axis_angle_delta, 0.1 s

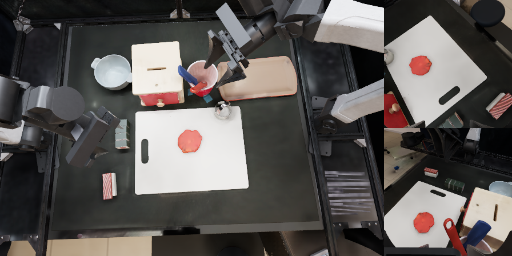R 106 -95 198, -36 79 -50, 91 42 0, 58. L -41 175 175, -26 -56 -79, -80 58 -14, 68. Camera -165 -30 735, 24 0 -97, -6 -100 -1

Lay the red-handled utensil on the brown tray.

right position: 0.5 0.9 -1.6; rotation: 0.21 0.07 0.98 12.3; gripper: 5.1
left position: -2.7 2.9 -4.3; rotation: 0.48 -0.19 -0.85 16.4; gripper: 6.4
